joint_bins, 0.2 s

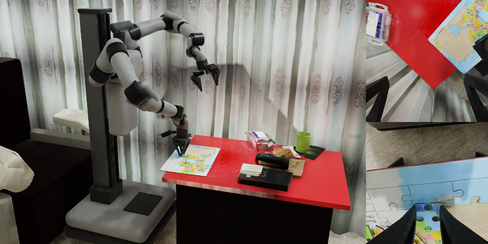R joints -52 28 -89 -100 -47 -10 -65, 303 3 18, -1 -3 -100, 8 100 -3, 26. L joints -103 51 -86 -108 100 62 12, 398 137 341, 31 -2 -95, -67 -71 -21, 89. Camera 914 -1656 830, -32 88 -34, 94 34 0

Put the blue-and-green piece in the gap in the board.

128 128 128 128 128 128 128 64 128 128 128 128 128 128 128 253
